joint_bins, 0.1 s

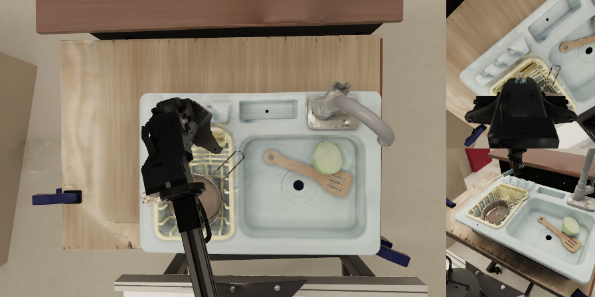R joints 13 17 -4 -3 78 53, 358 69 158, -2 -8 -100, -64 -77 7, 14. Camera 347 -15 788, -3 7 -100, -5 -100 -7

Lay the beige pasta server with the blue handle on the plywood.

130 138 113 132 134 141 0
